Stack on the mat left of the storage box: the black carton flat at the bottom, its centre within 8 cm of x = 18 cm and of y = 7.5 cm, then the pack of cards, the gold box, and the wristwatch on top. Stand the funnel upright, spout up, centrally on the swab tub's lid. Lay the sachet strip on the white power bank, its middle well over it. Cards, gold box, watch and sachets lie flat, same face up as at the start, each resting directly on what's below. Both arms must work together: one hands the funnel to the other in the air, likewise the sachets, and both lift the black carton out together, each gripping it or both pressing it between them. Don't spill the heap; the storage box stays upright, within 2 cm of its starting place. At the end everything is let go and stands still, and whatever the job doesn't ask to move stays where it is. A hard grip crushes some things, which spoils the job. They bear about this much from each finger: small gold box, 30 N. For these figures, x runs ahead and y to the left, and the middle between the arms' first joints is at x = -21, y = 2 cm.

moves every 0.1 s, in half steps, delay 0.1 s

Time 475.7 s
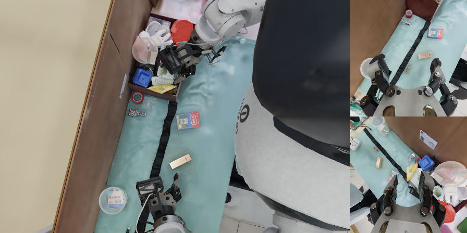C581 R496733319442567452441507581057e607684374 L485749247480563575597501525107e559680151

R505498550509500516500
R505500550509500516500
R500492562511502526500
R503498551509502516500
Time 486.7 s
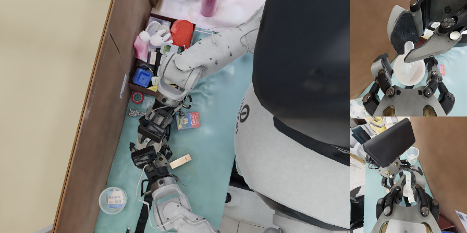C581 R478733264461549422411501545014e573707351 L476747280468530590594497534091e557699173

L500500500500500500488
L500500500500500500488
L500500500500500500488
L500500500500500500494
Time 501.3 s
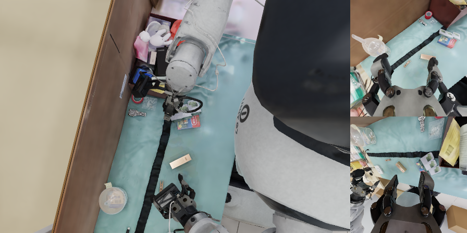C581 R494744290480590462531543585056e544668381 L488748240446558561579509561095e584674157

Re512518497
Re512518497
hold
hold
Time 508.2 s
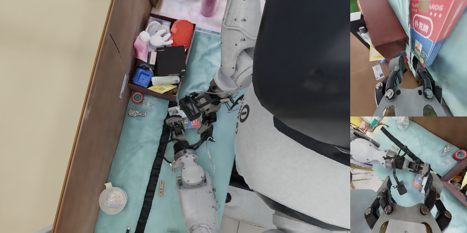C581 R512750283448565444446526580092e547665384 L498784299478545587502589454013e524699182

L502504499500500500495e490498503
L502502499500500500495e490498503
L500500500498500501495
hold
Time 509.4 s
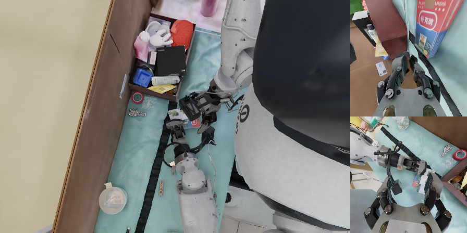C581 R512750283448565444446526580092e547665384 L498778295477545586502589454002e522695176

L476458442510482499500
L476462442512482499500e504472455
L481472460508486498500e500478471
L485476461506488498500
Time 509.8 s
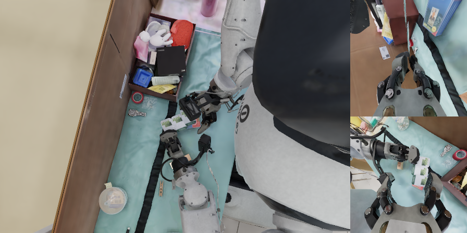C581 R512750283448565444446526580092e547665384 L492769284467539586508592462002e523690166

L483470459510486499500
L482476455508486500500
L490486478504492499500
L491488484504494499500
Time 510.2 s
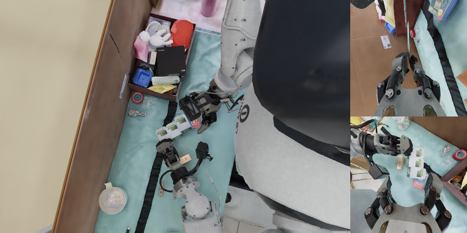C581 R512750283448565444446526580092e547665384 L488765276459535585512594467002e525686161

L489484482506494500500
L490486478504494499500
L491488484504494499500
L493490489504494499500
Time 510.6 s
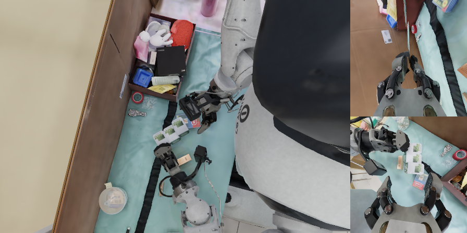C581 R512750283448565444446526580092e547665384 L486762272456532584513595471002e525684158

L495492491
L495492491502496499500
L495490491
L495492491502496501500
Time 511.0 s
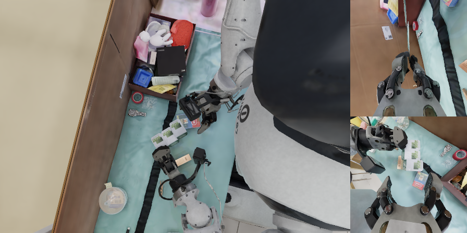C581 R512750283448565444446526580092e547665384 L485761270454532583514595472002e526683157

L494492493
L499496498
hold
hold
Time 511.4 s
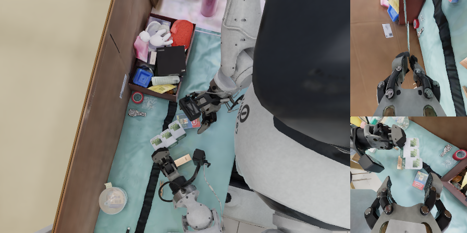C581 R512750283448565444446526580092e547665384 L484760269452531582514595473002e526682157

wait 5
R491508496
R483518492501500498500
R474530486501502498500
R468532482502502499500
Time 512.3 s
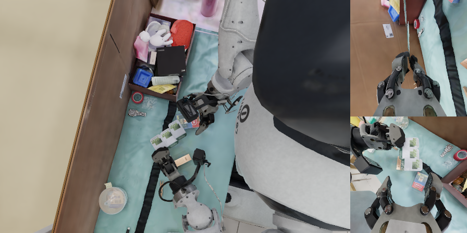C581 R510752282449565444446527580092e545666383 L484760269452530582514595473002e526682157

R478522487
R482518488
R483520490501502498500
R481518491
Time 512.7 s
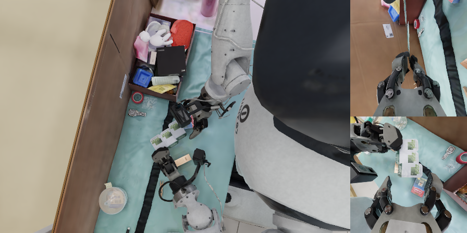C581 R505757279449566445447526581092e542670379 L484760269452530582514595473002e526682157

R485512492
R488510495
R490508494
R490508494
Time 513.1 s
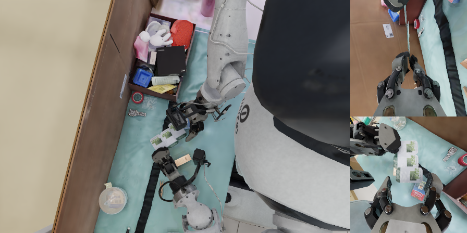C581 R503759277449566446448526581092e540671376 L484760269452530582514595473002e526682157

R492508494
R493508496e503510495
R493508496e503510497
R493506498
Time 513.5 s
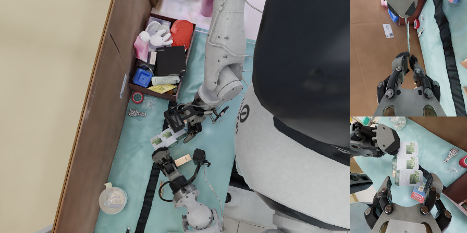C581 R501760276449566445448526581092e540672376 L484760269452530582514595473002e526682157

R496504499
hold
R499502498500500500495
R499502498500500500495
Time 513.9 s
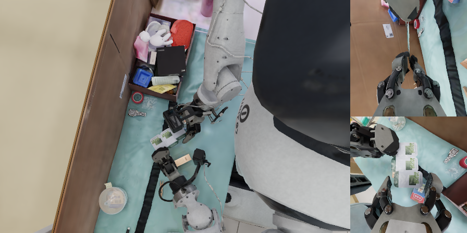C581 R501761276449566446448526581091e540673375 L484760269452530582514595473002e526682157

R498500501500500500490
R498500501500500500490
R498500501500500500490
R498500501500500500490
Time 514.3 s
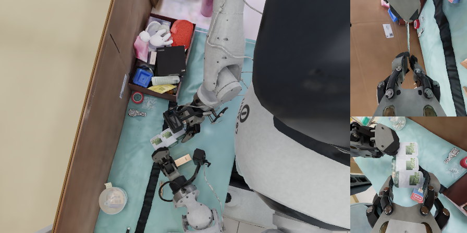C581 R501761276449566445448526581080e540673375 L484760269452530582514595473002e526682157

R500500500500500500490
R500500500500500500490
R500500500500500500490
R500500500500500500495
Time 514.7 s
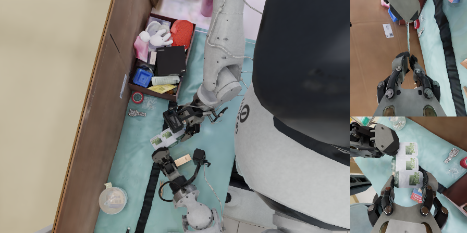C581 R501761276449566445448526581073e540673375 L484760269452530582514595473002e526682157

R500500500500500500495
R500500500500500500495
R500500500500500500505
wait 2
L500500500502500499528
L500500500502500499528
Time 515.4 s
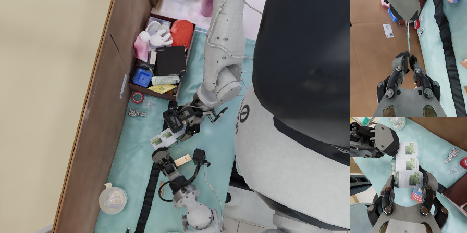C581 R501761276449566445448526581073e540673375 L484760269452530582514595473006e526682157

L500504500499500498520
hold
hold
hold
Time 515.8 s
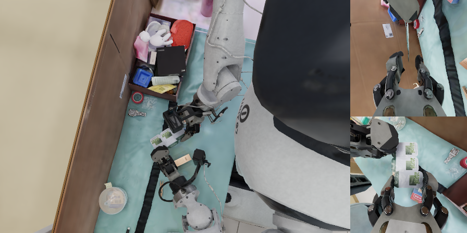C581 R501761276449566445448526581073e540673375 L484760269452531582515595473030e526682156

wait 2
L508494483
L518488468
L526484451497498490540
L531482446496496478540
R498498499501496502500 L518484460494496469540
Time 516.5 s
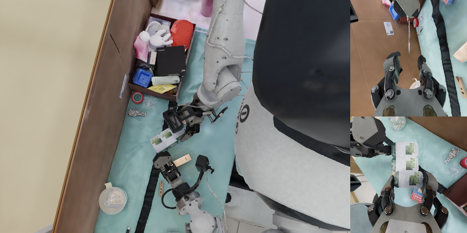C581 R501761276449566445448526581073e540673375 L487757262453533582520594473052e527677152

R495496497503490503500 L508488477493496465530
R492494494503480505500 L497484488495496466518
R490492492504476507500 L495486489495494466508
R486492495506476509500 L493486489494494464500
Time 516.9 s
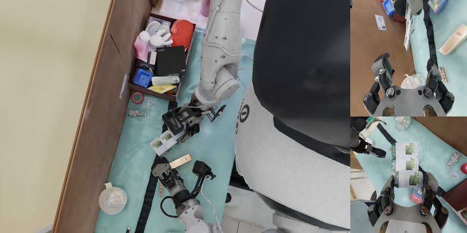C581 R500760275453566441439524576073e537670375 L490756256460549578545584470091e526668146

R488492493506474509500 L494484491494494464500
R488492493506474507500 L492484492495494466500
R486492495506476507500 L494486491495496466500
R486490495505476509500e489482499 L493486489495496466500
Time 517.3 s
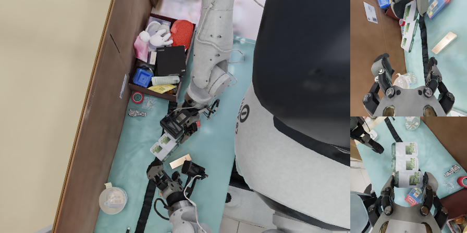C581 R499759273461566436425518564073e533665374 L490755254472561574568567470092e524662144

R488492493505474509500e491484498 L491486488493494467500
R486492493504476507500 L491486490493494467500
R484490494506476507500 L489486491495494466500
R486492495506476509500 L489488489495494466500
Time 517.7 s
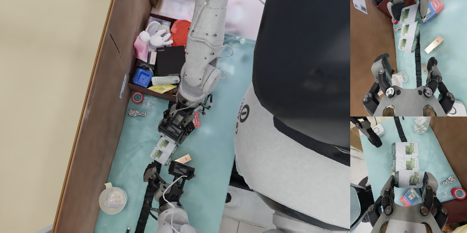C581 R497757271471566431413512548073e529661372 L491752252489571570586542471092e522658144

R486492493505476509500 L488490485493494467500
R488492495504474507500 L488490485491494467500
R488492495506474507500 L488492487493494465500e494512508
R486492495506476509500 L489490489493494465500e492516510
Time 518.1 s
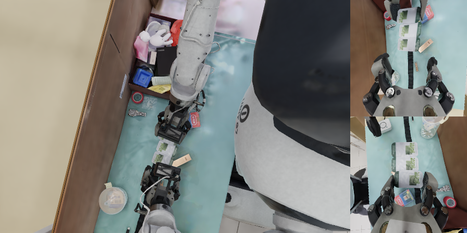C581 R496755270480567428406507533073e526657370 L491751249504575566594519473092e519658145

R488492493506476509500e489490491 L488492487493492467500
R491496496503486505500e497498497 L490496492497496482500
R493496498 L491500496
hold
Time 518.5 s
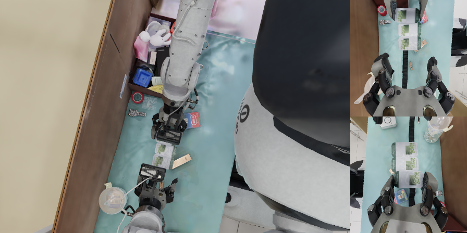C581 R494754270486568428402502521073e524655368 L489749248516575565597500476092e518660146

hold
hold
L505508511
L506516523
L511522532
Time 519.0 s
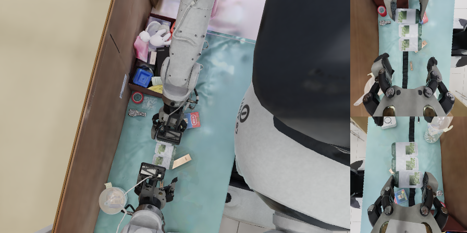C581 R494754270486568428402502521073e524655368 L490750250516575565597500476092e517662148

L510524530
L511520526501502498500
L509516516
L506514513
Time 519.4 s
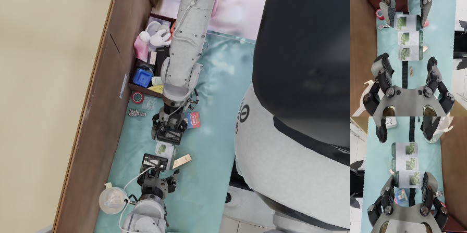C581 R494754270486568428402502521073e524655368 L491753255517574565597500475092e516667150

L506512513
L505510511
L505510509
L504510507
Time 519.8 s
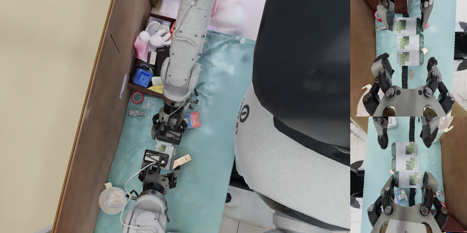C581 R494754270486568428402502521073e524655368 L492755258517574565597500475092e515669152

L504510507
L504508507
L503506503
L502504499
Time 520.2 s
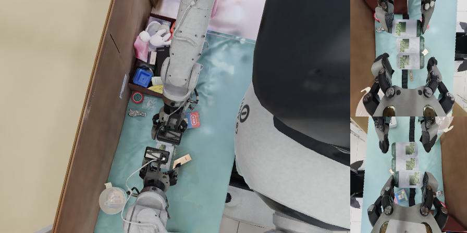C581 R494754270486568428402502521073e524655368 L492756260517574565597500475092e515670153

L501504498498500501495
L501504498498500501495
L501502498500500500490
L502502499500500500490
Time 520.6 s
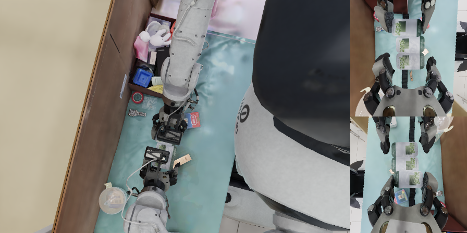C581 R494754270486568428402502521073e524655368 L492756260517574565597500475086e515671153

L501502498500500500490
L499502498500500500490
L500500500500500500490
L498500499500500500490
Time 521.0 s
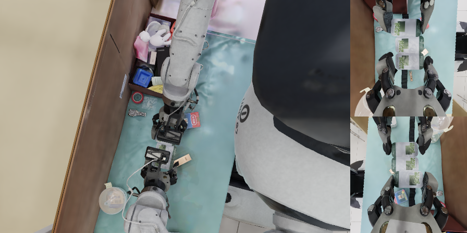C581 R494754270486568428402502521073e524655368 L493757260517574565597500475073e515671153

L498500499500500500490
L498500499500500500495
L498500501500500500495
L498500501500500500495
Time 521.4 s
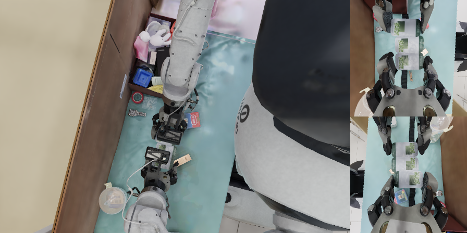C581 R494754270486568428402502521073e524655368 L493757260517574565597500475072e515671153

L498500499500500500505
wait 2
R500500500500500500520
R500500500500500500520
R500502500500500500514
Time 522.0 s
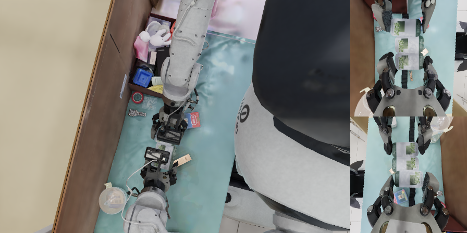C581 R494754270486568428402502521083e524655368 L492757260517574565597499475072e515671153

R500502500
R499500502
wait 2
R501488512
R504474524
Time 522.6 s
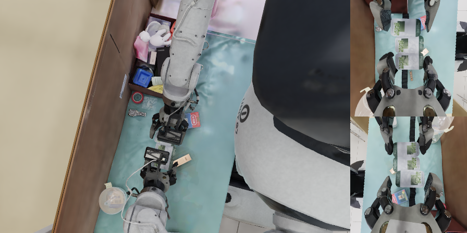C581 R494754270486568428402502521091e525655369 L492757260517574565597500475072e515670153

R508458537502500499500 L509502494500492500500
R511450547504498499500 L512504484500484500500
R507462533 L515506486499488498500
R505472542512496499495e524468527 L518506481500480500500
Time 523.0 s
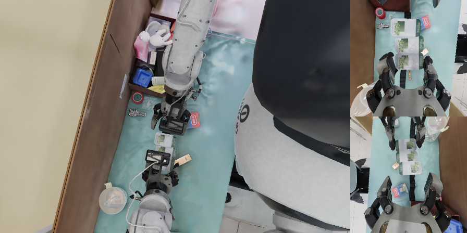C581 R496745278487569429402502520091e529647376 L493758258512574566598500482072e518668150

R509474558524492496495e526458526 L521506471500470500500
R499474544516494500490 L528508474499480498500
R499474544518492499490 L528508474501476498500
R508478560528490495490 L527510468502466499500
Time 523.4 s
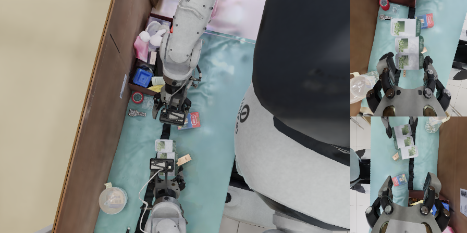C581 R498742287492578438401502515083e533641379 L495758254500574567600501499072e522665146

R502474568532490495490 L538516457499464496500
R502474568532488497490 L541514460499464496500
R504474569532488497490e517466508 L539514460499464498500
R506474569532488495490e517472508 L541514460501464498500
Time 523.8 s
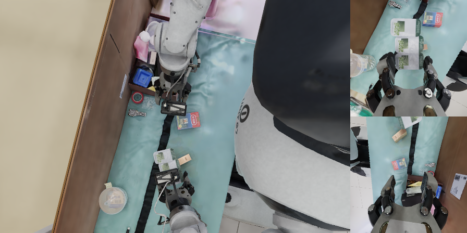C581 R500738301500590457400503508070e534631380 L497760246481574565596502526072e527660142

R502482537516494498492 L540514458501462496500
R496490507 L538514458499462496500
L540514462499464498500
L540514462501464498500
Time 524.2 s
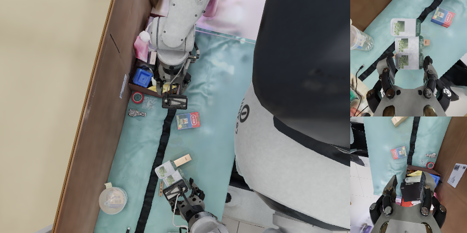C581 R500736308503594467400504504061e536628381 L501762237463573557585502552072e532657140

L540514462501462496500
L537514461501462496500
L538514463501464498500
L537516461499464498500
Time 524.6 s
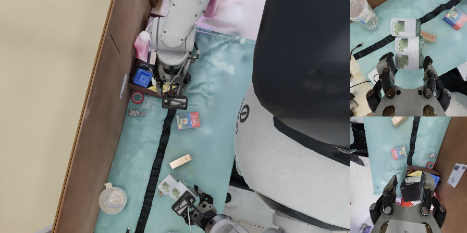C581 R500736308503594467400504504061e536628381 L506764228449573546568501574072e537659140

L536516463499466498500e548520501
L529512469501470498500e548516501
L524510473499474498500
L514508484500486500500
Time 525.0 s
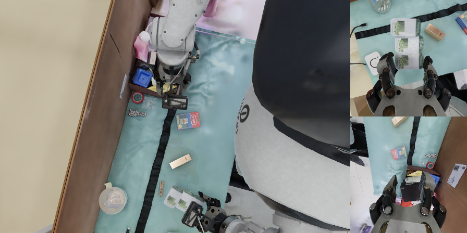C581 R500735308503594467400504504061e536628381 L510766221440573533549501587072e544662140

L511506489500490500500
L509506487500488500500
L511506489499488498500
L509506489499490498500
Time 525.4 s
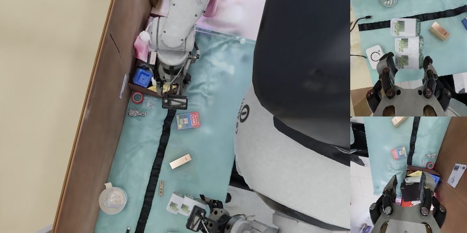C581 R500735308503594467400504504061e536628381 L512767218437573527541501591072e548664140

L508504490500492500500e529502500
L506504490500492500500e532502502
L509506489499490498500
L509506489500490500500
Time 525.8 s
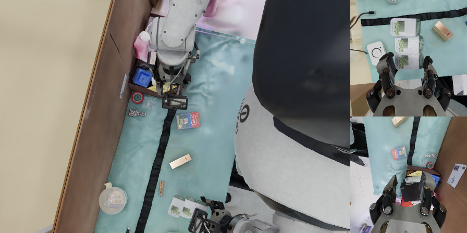C581 R500735308503594467400504504061e536628381 L513768216436573524536501593072e552664141

L507504494
L503504497
hold
hold
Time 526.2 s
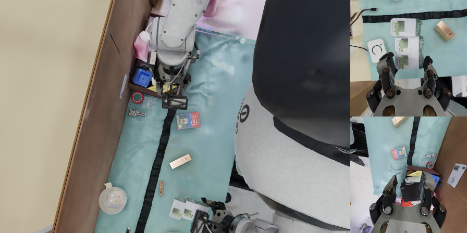C581 R500735308503594467400504504061e536628381 L514768215435573522532501595072e554664141

R500500508502496499495 L495510474499494498500
R502498516504494499495 L488520449499488498500
R500500523504494501490 L484524434498486501500
R499500527504492501490 L483526430498486501500
R500500525504492501490 L483526428498484501500
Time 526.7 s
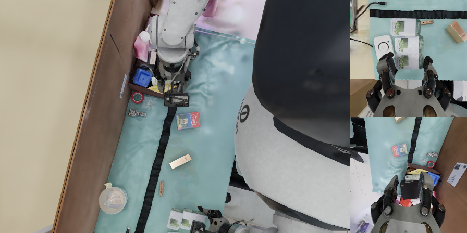C581 R501735311505595469400505499052e537627381 L511772205434573516524500597072e555663140

R498500517502496501490 L489518451498490501500e516492500
R500500516502494501493 L489518453498490501500e519496501
R502498522502492501500 L488526441500486500500
R500498525504492501500 L483530430498484501500
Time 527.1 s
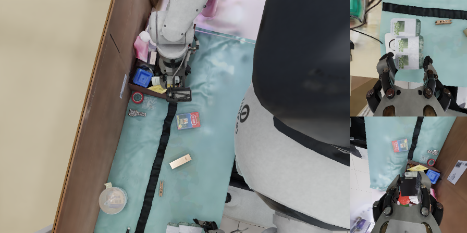C581 R501735315506596471400504494041e539627382 L508776194432573510516501599072e557662140

R498500517 L490518457498490501500
R499500521502492501500e513508511 L495528474
R502500531504488501500e518508514 L496546476
R501500533505488503500 L496546478
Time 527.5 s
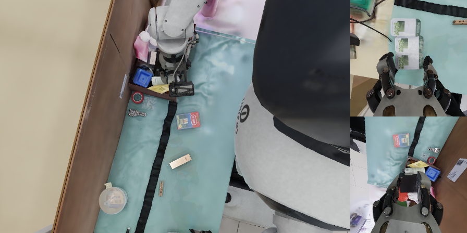C581 R502734319507596474401504488041e541626384 L506782185432573506510501599072e558663141

R500500531505488503500 L499534490
R502500529503486503500 L502518499
R502500529503486505500 L502508499
R501500527502488506500 L501502502499500498525
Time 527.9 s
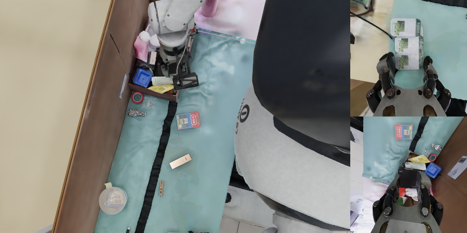C581 R502734326507597478403502478041e544627386 L505787183431573505510502600072e560667143

R502500524501486504500 L502502501499500498525
R502502522501486504500 L501500502502500499518
R501502520502488506500
R501502520502488506500e509486502 L502478499
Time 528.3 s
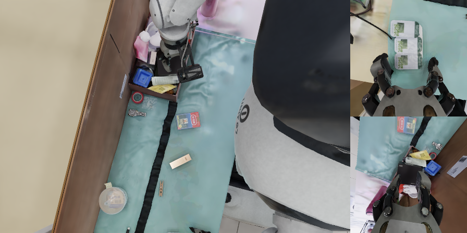C581 R502734331506598480405499468041e548627388 L506787183432573506510501600096e559666143

R503502518500486506500e506482498 L502456499
R501502518502488506500 L494440516500508500495
R502502516501490504500 L492436531498516499495e473450478
R503502510499492502500 L492444533499516498490e474458482
